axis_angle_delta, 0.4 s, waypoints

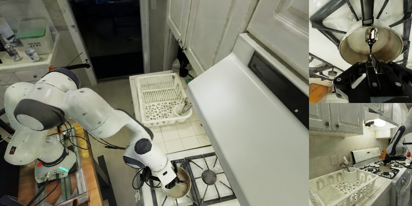R 524 -395 97, 35 -32 -88, 67 74 0, 7. Camera 328 -537 966, 28 57 -77, 90 -44 0

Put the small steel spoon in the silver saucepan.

position: 0.1 -0.3 -2.0; rotation: -0.62 -0.66 0.41 1.2; gripper: 0.0
